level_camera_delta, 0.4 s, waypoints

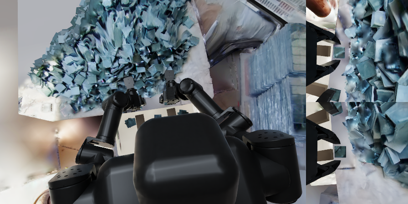R 94 1147 295, 0 100 4, 100 0 6, 63. L -92 1150 271, 1 100 9, 97 -3 25, 60. Camera 1166, 0 97 25, 100 0 0

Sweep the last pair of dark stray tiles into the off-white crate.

R503512502500499500493 L506510499500494500498
